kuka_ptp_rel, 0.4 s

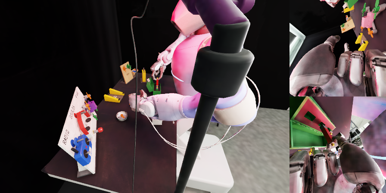R joints 120 -86 -58 129 -95 -5 2, 271 -152 128, -12 48 -87, -97 -25 0, 14, tips -47 -78 196, -45 -100 196, -28 -75 101, -8 -76 93, 11 -84 84. L joints 36 -76 25 111 -37 -8 12, 377 156 173, 4 -98 -18, 85 12 -51, 27, tips -48 77 195, -46 112 194, -28 79 96, -7 80 91, 13 87 82. Camera 236 816 597, 12 -82 -55, -99 -15 0

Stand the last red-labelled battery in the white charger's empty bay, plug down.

R: PTP_REL {A1 1.04, A2 0.61, A3 1.37, A4 0.20, A5 3.39, A6 0.64, A7 0.58}
R: GRIP(6.0)
L: PTP_REL {A1 -0.37, A2 0.80, A3 0.24, A4 -0.47, A5 3.05, A6 0.03, A7 0.50}
L: GRIP(30.0)
